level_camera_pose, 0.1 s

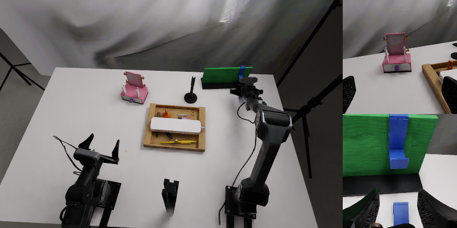R 398 845 674, 10 52 85, 100 -7 -7, 43. L -264 716 300, 19 13 97, 97 11 -21, 100. Camera 930, 0 86 51, 100 0 0
R599711419510552585600493493043 L434679325519513597597511479100

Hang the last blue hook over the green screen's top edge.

R599711416513567573599491491044
